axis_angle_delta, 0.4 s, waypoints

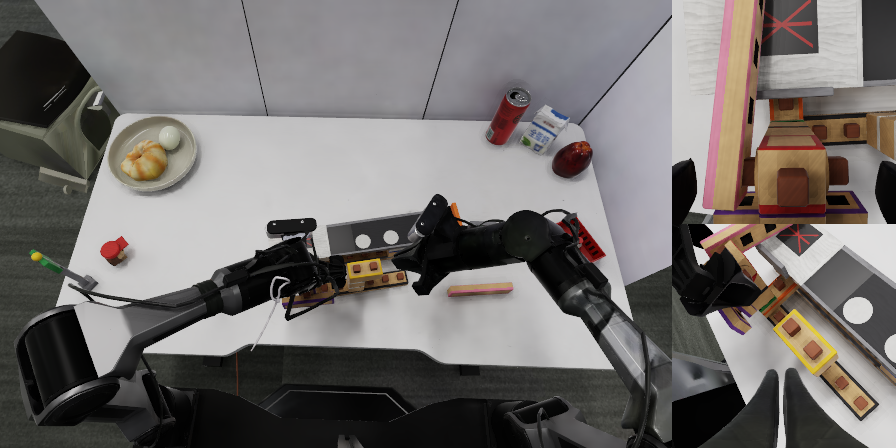R 235 -91 217, 11 66 -75, 85 -45 -27, 0. L 225 75 140, 25 2 -97, 14 -99 1, 94. Camera 2 0 859, 42 3 -91, 4 -100 -1

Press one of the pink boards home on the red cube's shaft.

right position: 0.0 0.0 0.0
left position: 0.4 0.3 -0.8; rotation: 0.79 -0.57 0.20 0.7; gripper: 5.4
